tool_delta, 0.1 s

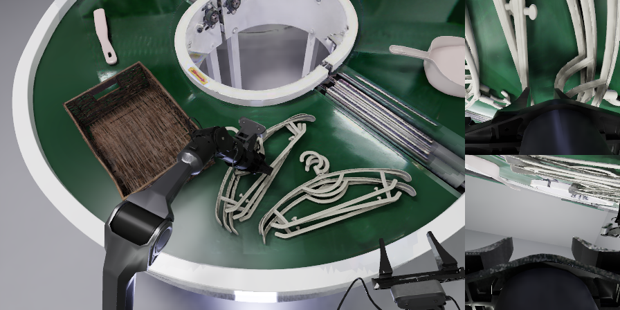R 300 715 179, -5 8 100, -97 24 -7, 85. L 12 824 421, 48 85 24, -75 25 62, 29. Camera 879, -6 87 48, 100 7 0

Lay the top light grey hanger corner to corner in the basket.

L488478470505497501499
